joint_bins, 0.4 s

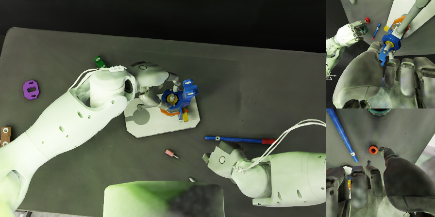R joints 120 -35 -76 124 -111 -10 -29, 302 -173 51, 16 -20 -97, -77 -64 1, 44, tips -54 -63 201, -52 -117 200, -29 -73 101, -9 -77 96, 10 -85 87. L joints 69 -35 15 85 -92 24 -5, 474 -20 160, -21 -44 -87, 94 -34 -5, 36, tips -47 73 197, -46 118 196, -23 80 98, -2 81 92, 15 86 84. Camera 175 2 1053, 28 0 -96, 0 -100 0

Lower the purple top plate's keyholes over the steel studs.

128 128 128 128 128 128 128 126 128 128 128 128 128 128 128 128 128 128 128 128 128 128 128 135 115 134 132 137 140 129 105 128 128 128 128 128 128 128 128 128 128 128 128 128 128 128
